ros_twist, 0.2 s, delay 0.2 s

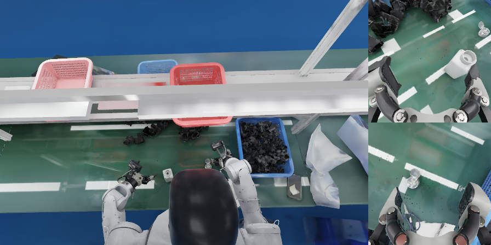R 417 -170 153, 53 22 -82, 40 -92 2, 99. L 352 238 168, 73 -54 -41, -57 -82 8, 112. Camera 64 23 1325, 44 1 -90, -1 -100 -2

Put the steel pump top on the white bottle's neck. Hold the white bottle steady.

right_twist: {linear: {x: -0.043, y: 0.085, z: -0.093}, angular: {x: -0.21, y: 0.57, z: -0.31}}
right_gripper: {position: 0.085}
left_twist: {linear: {x: -0.078, y: -0.031, z: -0.104}, angular: {x: -0.15, y: -0.17, z: -0.65}}
left_gripper: {position: 0.107}
